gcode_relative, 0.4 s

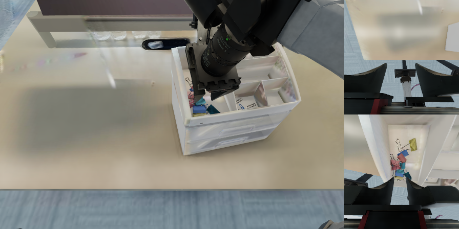R 311 -79 210, 36 14 -92, 20 -98 -7, 37. L 269 352 312, 47 -1 -88, -1 -100 1, 87. Camera 53 -4 550, 52 -1 -85, -1 -100 0

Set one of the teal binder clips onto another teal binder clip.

T1 G91 G1 X0.1 Y-0.6 Z0.2 A0.1 B-0.1 C-0.1 S36.9
